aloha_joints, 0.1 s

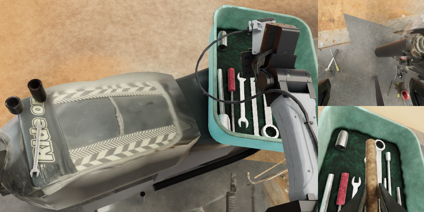R joints -14 92 94 -40 17 -16, 430 -465 170, 66 -46 -60, -26 -88 39, 17. L joints 13 78 98 -83 5 13, 280 358 168, 46 1 -89, -1 -100 -2, 98. Camera 60 -7 752, 42 -24 -88, -26 -96 13
[0.224, 1.360, 1.714, -1.453, 0.094, 0.219, 1.00, -0.245, 1.607, 1.635, -0.707, 0.295, -0.279, 0.17]

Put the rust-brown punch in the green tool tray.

[0.224, 1.360, 1.714, -1.453, 0.094, 0.219, 1.00, -0.331, 1.695, 1.727, -0.672, 0.228, -0.377, 0.00]
